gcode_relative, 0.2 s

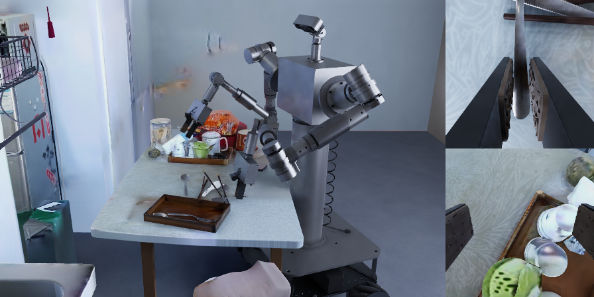R 372 -440 154, 56 0 -83, 1 -100 0, 78. L 293 46 30, 20 -2 -98, -8 -100 0, 11. Camera 936 1614 847, -32 -88 -34, -94 34 0

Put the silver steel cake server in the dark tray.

T2 G91 G1 X-1.3 Y0.0 Z10.6 A0.0 B0.0 C0.0 S4.4
